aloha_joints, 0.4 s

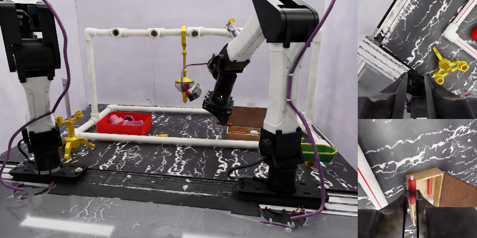R joints 28 92 56 -27 -2 -59, 331 -162 77, 40 22 -89, 92 -10 38, 12. L joints 41 54 75 -76 1 4, 137 428 260, 44 36 -82, 61 -80 -2, 29. Camera -589 -155 383, 94 15 -31, 16 -99 0
[0.721, 0.942, 1.309, -1.328, 0.012, 0.075, 0.31, 0.485, 1.607, 0.986, -0.475, -0.029, -1.024, 0.12]

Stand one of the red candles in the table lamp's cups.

[0.714, 0.943, 1.306, -1.325, 0.012, 0.055, 0.32, 0.717, 1.409, 0.795, -0.116, -0.124, -0.673, 0.00]
